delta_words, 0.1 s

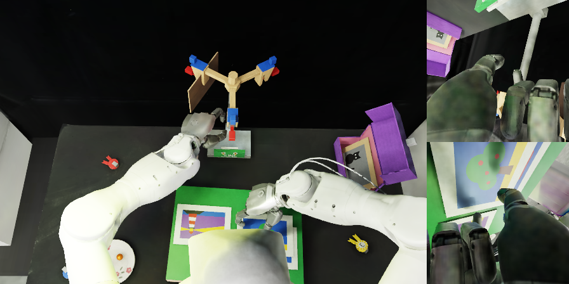R 111 1146 286, -9 93 -37, 85 -12 -52, 45, tips -51 -70 200, -47 -123 200, -22 -77 99, -1 -79 92, 17 -86 81. L 25 1069 590, 53 77 34, -18 -29 94, 26, tips -45 81 195, -43 114 196, -20 76 100, 0 78 94, 19 84 83. Camera 1232, 0 90 45, 100 1 0

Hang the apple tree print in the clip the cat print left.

R right 0 tipaway 0 open 43t493515501i492482501 L right 0 tipaway 0 open 2t500500500i500500500m500500500l500500500
